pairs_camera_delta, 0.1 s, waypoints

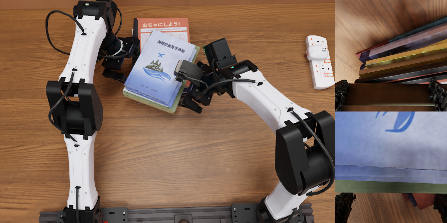R 61 -63 866, -53 11 84, 34 -88 33, 90. L -115 -135 890, 37 42 83, 35 -89 29, 90. Camera 897, 0 -32 -95

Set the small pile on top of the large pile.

R: position x=-18 y=-15 z=-22 rotation rx=+1.9 ry=-4.2 rz=-0.9 | L: position x=+24 y=+1 z=-18 rotation rx=-0.5 ry=+4.2 rz=-1.0 grip=-1
